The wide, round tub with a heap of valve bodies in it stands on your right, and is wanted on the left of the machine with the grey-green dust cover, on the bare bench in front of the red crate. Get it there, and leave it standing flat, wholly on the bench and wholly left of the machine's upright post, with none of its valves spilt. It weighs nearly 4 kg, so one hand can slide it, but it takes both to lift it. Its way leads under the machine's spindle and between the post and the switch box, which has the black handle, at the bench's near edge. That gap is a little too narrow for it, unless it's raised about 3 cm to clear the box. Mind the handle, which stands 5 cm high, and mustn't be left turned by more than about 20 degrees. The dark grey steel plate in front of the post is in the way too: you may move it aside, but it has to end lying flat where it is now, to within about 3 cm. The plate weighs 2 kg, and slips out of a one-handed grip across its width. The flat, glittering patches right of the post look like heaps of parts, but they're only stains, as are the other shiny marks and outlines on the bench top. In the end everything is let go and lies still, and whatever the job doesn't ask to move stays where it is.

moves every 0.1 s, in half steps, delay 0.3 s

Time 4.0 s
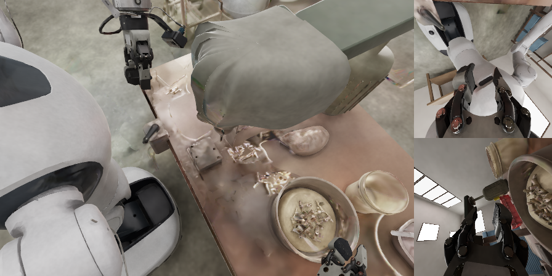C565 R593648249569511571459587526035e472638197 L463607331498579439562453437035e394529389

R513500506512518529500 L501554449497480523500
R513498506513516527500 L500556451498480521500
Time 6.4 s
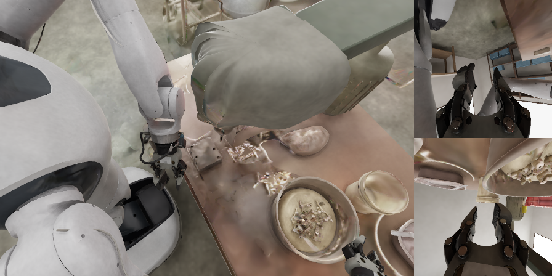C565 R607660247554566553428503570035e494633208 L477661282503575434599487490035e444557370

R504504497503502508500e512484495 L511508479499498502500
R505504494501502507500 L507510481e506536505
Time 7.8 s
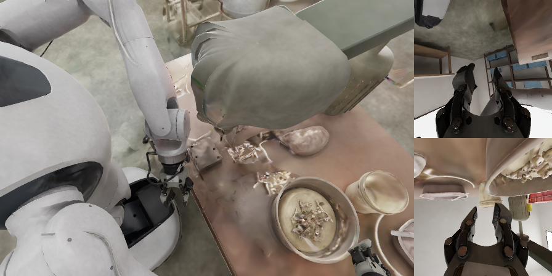C565 R609662246546570554431490572035e501629209 L481667274504576435599489494035e447573372

R491564513
R491574513
R494570508
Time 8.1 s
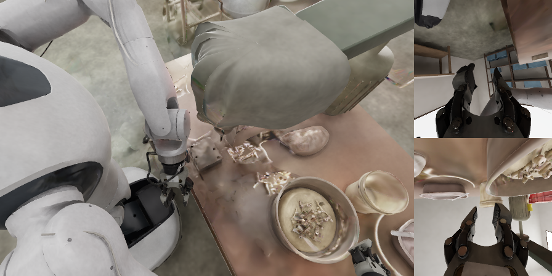C565 R609665246547570554431490572035e500629210 L481667273504576435599489494035e447573372

R496560504
R496540503
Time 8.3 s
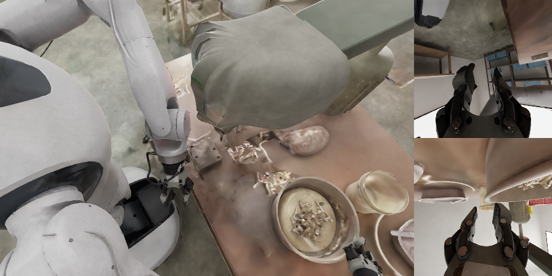C565 R609672247547570554431491572035e500631211 L481667273504576435599489494035e447573372

R496526503
R499512502500500500465
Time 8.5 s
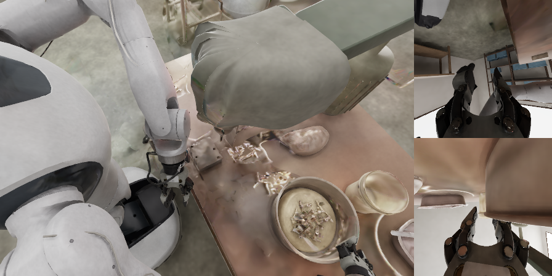C565 R608678247546570554431490572035e499632212 L481667273504576435599489494035e447573372

R499506502499500502465e503494495
R498504499499500502479e504492493
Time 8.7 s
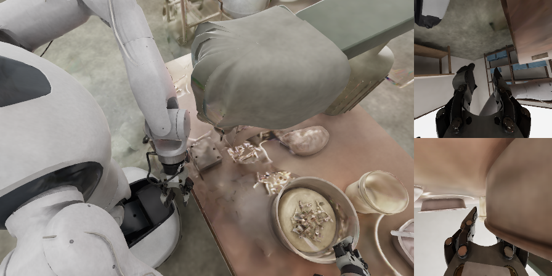C565 R608680248546570554431490572035e499633213 L481667273504576435599489494035e447573372

R502504492497502501492
R502504492500502500492
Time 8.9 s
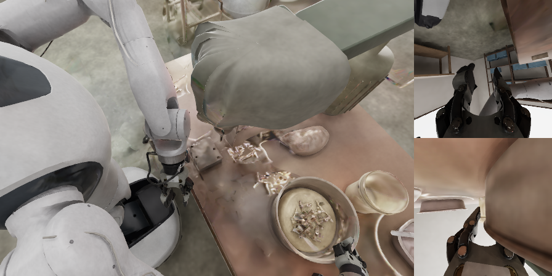C565 R608681249546570555430489571008e499632212 L481667273504576435599489494035e447573372

R502504492500502500492
R498504495
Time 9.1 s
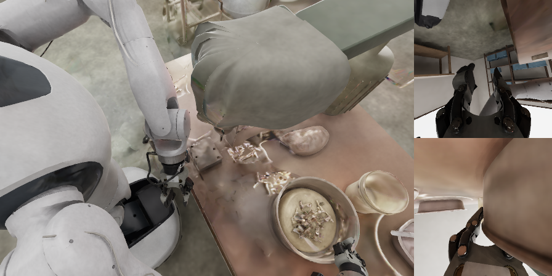C565 R608681249545570555430489571008e499632212 L481667273504576435599489494035e447573372

R496504498499500502492
R489504504499496502492
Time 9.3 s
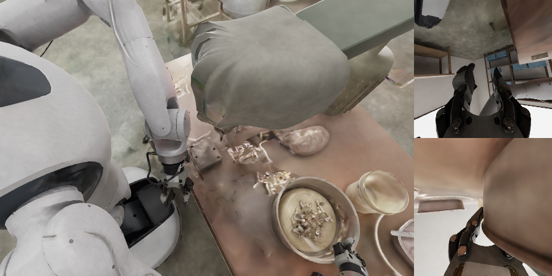C565 R608681249545570555430489571008e499632212 L481667273504576435599489494035e447573372

R484504510500494500492
R474504521500490500493
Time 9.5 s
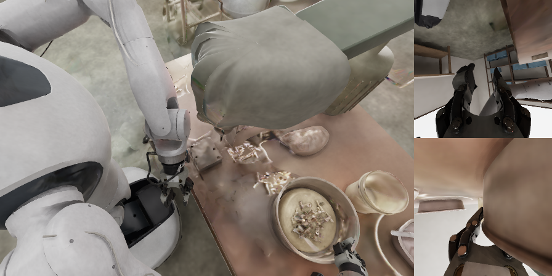C565 R608681249546570555430489571008e499632212 L481667273504576435599489494035e447573372

R467504530500488500493
R459504538500486500493
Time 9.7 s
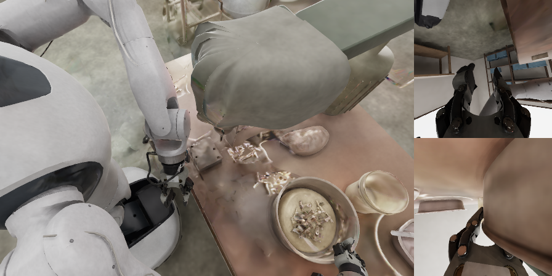C565 R607681249545570555430490570007e499632211 L481667273504576435599489494035e447573372

R454504538502484501493e482500478
R449504539502482501493e479498474
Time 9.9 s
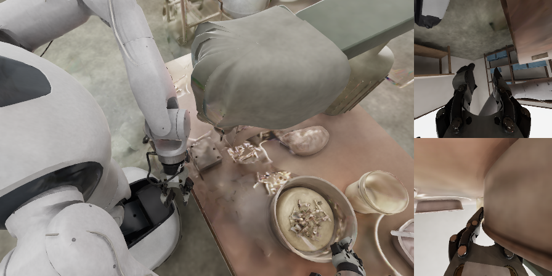C565 R604681250543571556427490568007e497633210 L481667273504576435599489494035e447573372

R446504536500482500493
R441504533500482500493
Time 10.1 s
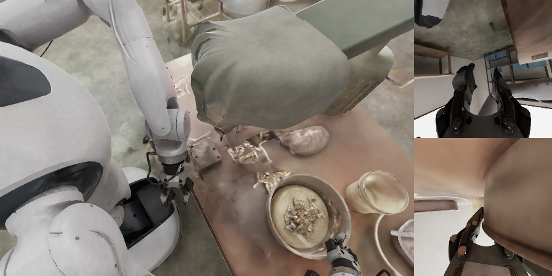C565 R600681254541570558425490565007e495633208 L481667273504576435599489494035e447573372

R436504535501482503493
R432504533501482503493
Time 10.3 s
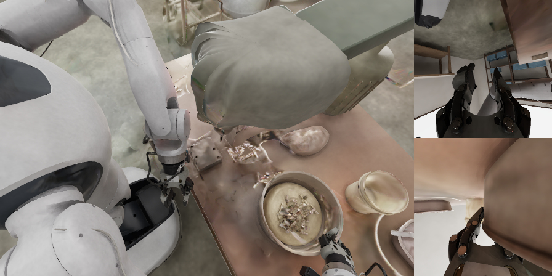C565 R596681257538570560421490561007e493633206 L481667273504576435599489494035e447573372

R431504530500482500493
R428504529500484500493e467490463
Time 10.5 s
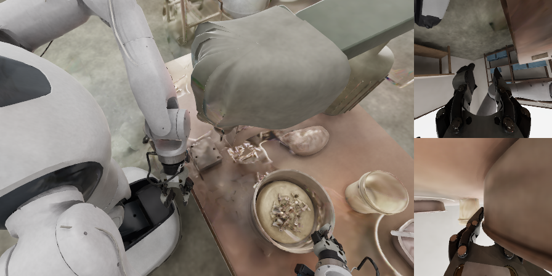C565 R590681260534570562418490556007e491634204 L481667273504576435599489494035e447573372

R424504527502484501493e468486461
R421504523501482503493
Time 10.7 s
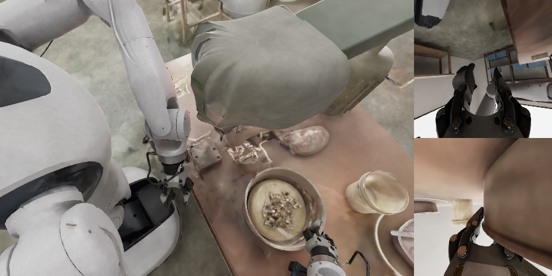C565 R584681262531571564415490552007e488634201 L481667273504576435599489494035e447573372

R421506519499484502493
R421506514500486500493
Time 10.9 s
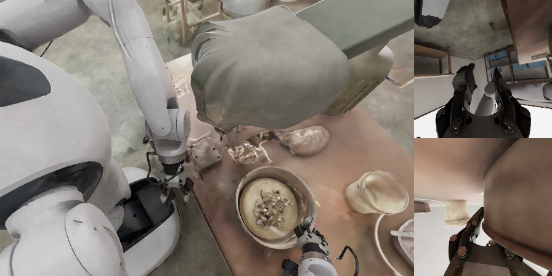C565 R578681265528570565413490548007e484633198 L481667273504576435599489494035e447573372

R419506513502486501494
R422506512501486503494e462484470
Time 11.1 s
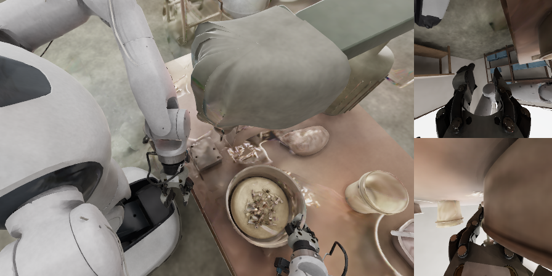C565 R571680266525571566410490544007e481632195 L481667273504576435599489494035e447573372

R424506509501488503494e464480469
R427506503499490502494
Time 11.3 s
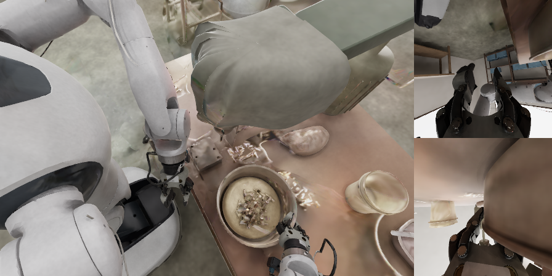C565 R564680267523570568409491540007e477632193 L481667273504576435599489494035e447573372

R429506503499490502494
R435506501501492503494
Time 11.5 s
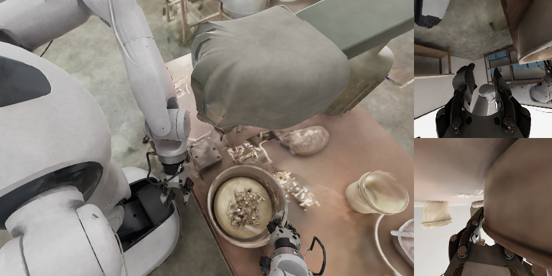C565 R558680268520570569407491537007e473630190 L481667273504576435599489494035e447573372

R442506500501492503494
R457508501500494504494e481482484
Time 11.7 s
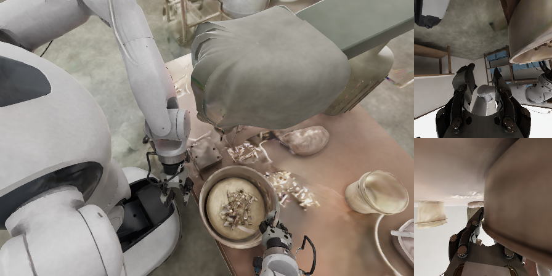C565 R552680268519570569407491534006e469630188 L481667273504576435599489494035e447573372

R462508501e487478482
R462508499
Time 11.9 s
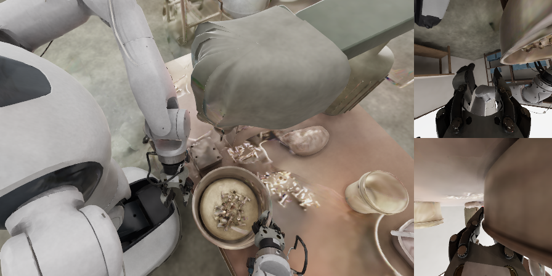C565 R547680268517570569406491533006e466629187 L481667273504576435599489494035e447573372

R462508499499494502494
R471508499
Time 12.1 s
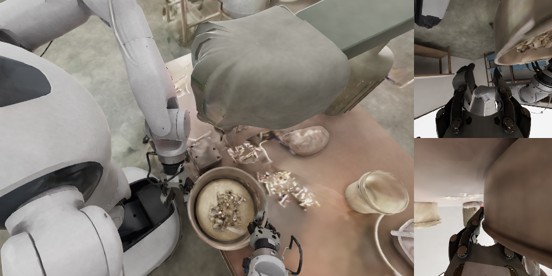C565 R545680268517570569406490533006e465628186 L481667273504576435599489494035e447573372

R473508500
R473508500e495484488
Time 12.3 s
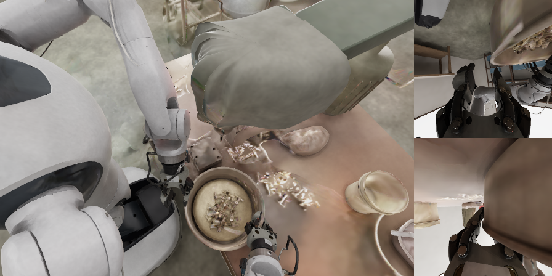C565 R543680268516570570406491531006e463627185 L481667273504576435599489494035e447573372

R473508500e496480487
R474508498498494504494
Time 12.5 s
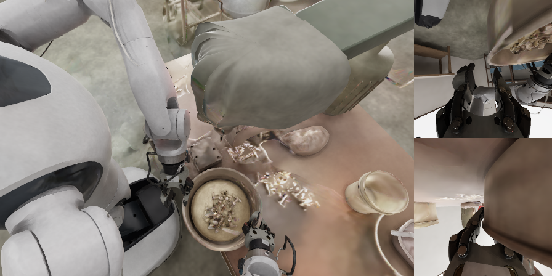C565 R541680268516570570405491531006e462626184 L481667273504576435599489494035e447573372

R476508499498494504494
R478508500
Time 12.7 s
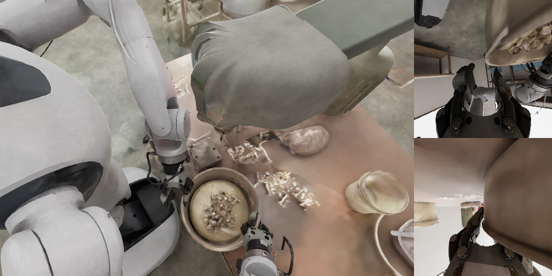C565 R540680268516570570405491531006e462625183 L481667273504576435599489494035e447573372

R480508499
R482508500
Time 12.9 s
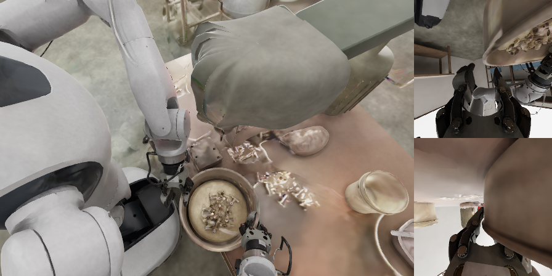C565 R539680267515570570405491530006e462624183 L481667273504576435599489494035e447573372

R485508499
R487508500
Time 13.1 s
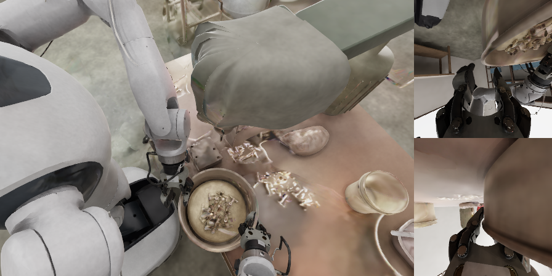C565 R539680267515570570405491530006e461624183 L481667273504576435599489494035e447573372

R487508500
R487508500
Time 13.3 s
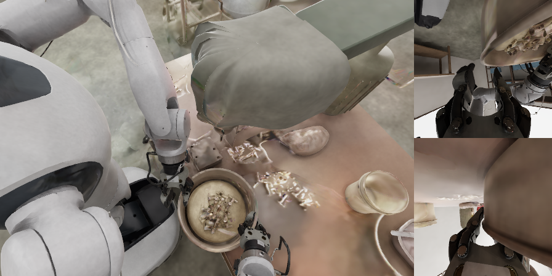C565 R539680267515570570405491530006e461624183 L481667273504576435599489494035e447573372

R487508500
R487508500
R488506501 L502502505502508501500
R493504501499498502494 L502504510502514501500
R496502500 L504506511501516498500
R500500500500500500494 L500508509500518500500
L500520504500510500500
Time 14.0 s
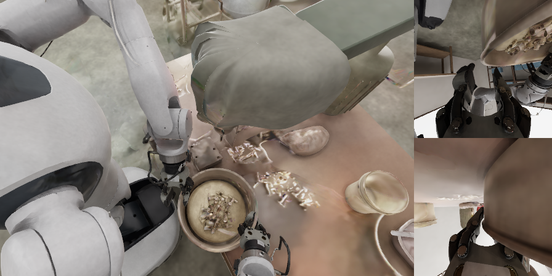C565 R539680267515570570405491530006e461624183 L481667274501576436599490489035e448573371

Re505488494 L500534500
Re506486492 L494546499
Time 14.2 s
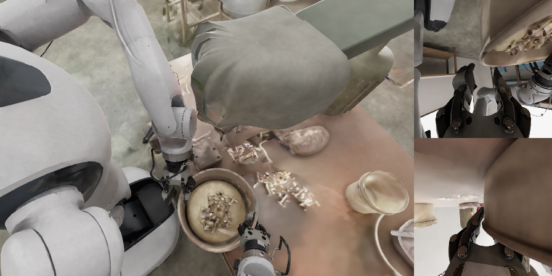C565 R538680267515570570405490530006e461624183 L481667276497576436598489482035e448574371

L496552500
L496548500e510516476
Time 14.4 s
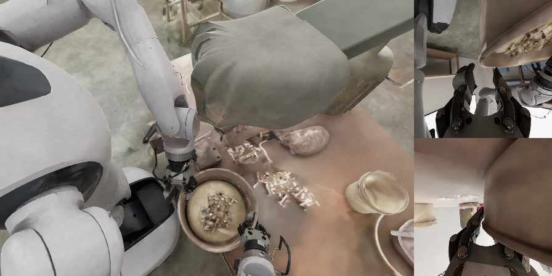C565 R539680267515570570405491530006e462623182 L482670276497576436598488481035e448576370

L495540497e511510474
L497530501
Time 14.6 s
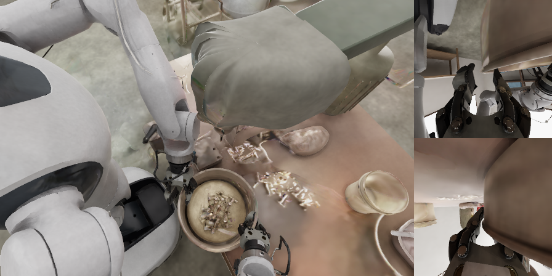C565 R539680267515570570405491530006e462623182 L482674276497576436598488481035e449578369

L497520501
L496510498500500500465
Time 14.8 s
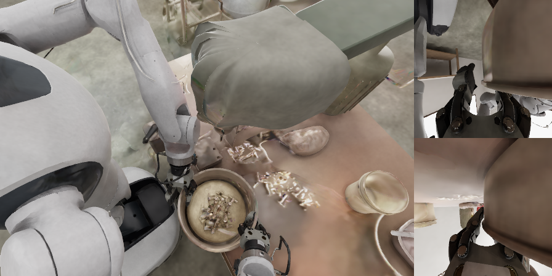C565 R539680267515570570405491530006e462622182 L481679276497576435598489482035e450580368

Re504490496 L496504498500500500465
Re504490496 L496502500501502503479
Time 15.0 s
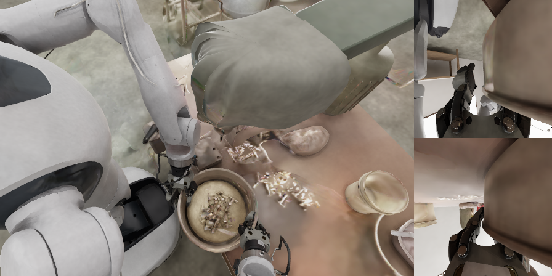C565 R539680267515570570405491530006e462622182 L481681276497576436598489481035e450580366

L496504500501500503494
L497504501500500500494
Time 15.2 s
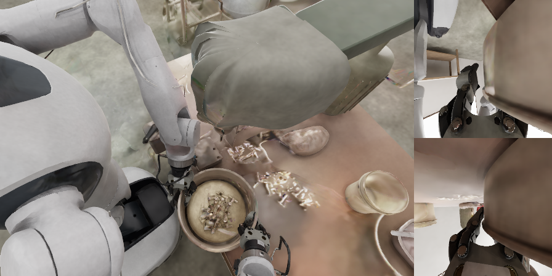C565 R538680268515570570405491530006e462622182 L482682276497576435598488481007e450581366

L497504501500500500494
R500498500 L497502501
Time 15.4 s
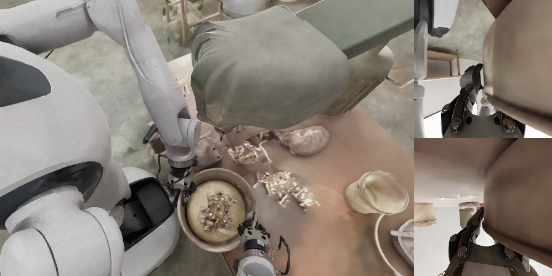C565 R538680268515570570405491530006e463621181 L481682276496576436598489481007e450581366

L497500501
R500494500 L497496501e502484492
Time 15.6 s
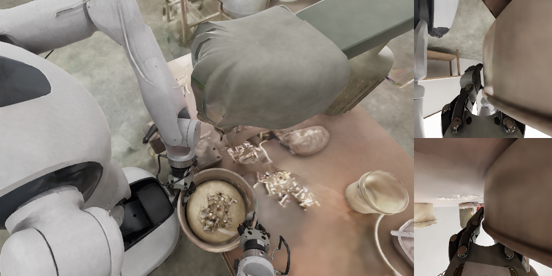C565 R538680268515570570405491530006e463621181 L481682275496576436598489481007e450581366

R500490500 L497492501e502482492
R504482500 L499486502
R506476501 L504478502
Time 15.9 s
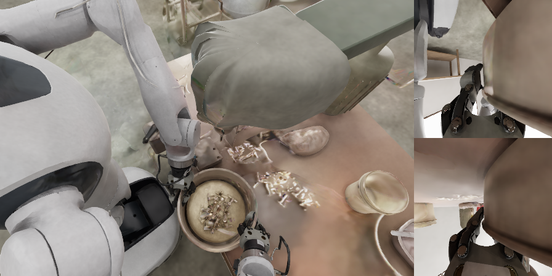C565 R538680267515570569405490530006e462621181 L481681275496576436598489481007e450580366

R513466502 L508470502
R500500500500500500494 L500500500500500500494
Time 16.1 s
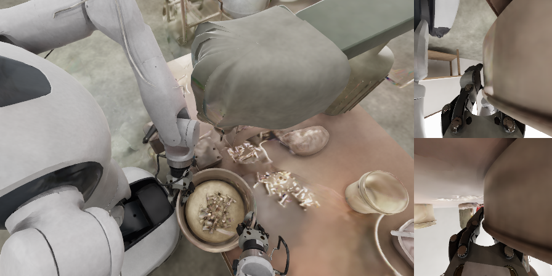C565 R537680267513571569405489530007e462621181 L480681275496577436598490481006e451579365

R500500500 L500500500
R498498504 L498496499
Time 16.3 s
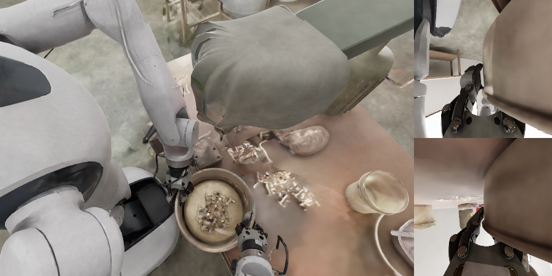C565 R536680267512571569405488530007e462621181 L479680276495577436598490480007e451578365

R503494504 L503490495
R504494504 L505490494
